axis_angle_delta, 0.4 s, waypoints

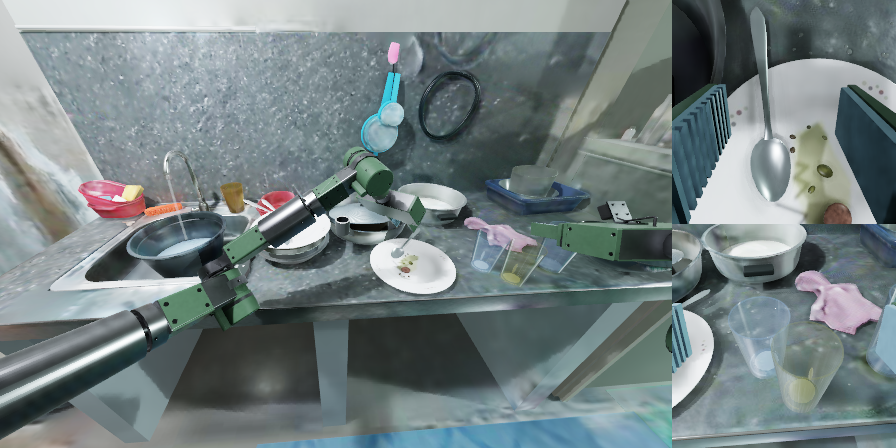R 508 -431 203, 91 0 -42, 0 -100 0, 86. L 685 -186 110, 40 -54 -75, -73 -68 10, 49. Base. Head 0 31. Camera 134 1 445, 85 1 -52, 1 -100 -1

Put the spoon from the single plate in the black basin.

right position: 0.0 0.0 0.0; rotation: 0.17 -0.03 0.99 0.1
left position: -3.2 -3.1 -3.4; rotation: 0.72 -0.62 -0.31 7.9; gripper: 4.8
head: 0.0 -0.1
